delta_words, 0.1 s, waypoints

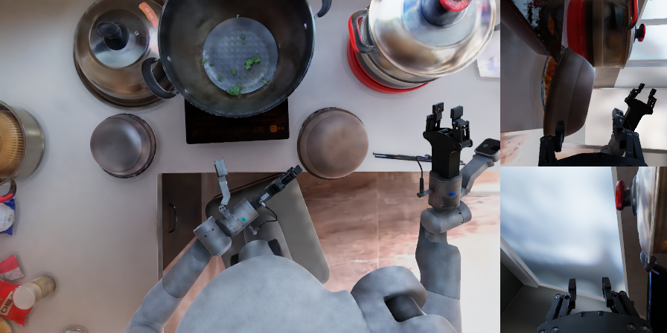R 353 516 97, -28 -44 85, -23 89 39, 33. L 80 672 -19, 77 13 63, 11 -99 8, 62. Camera 770, -4 100 -1, 100 4 0

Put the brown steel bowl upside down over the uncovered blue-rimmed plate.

done
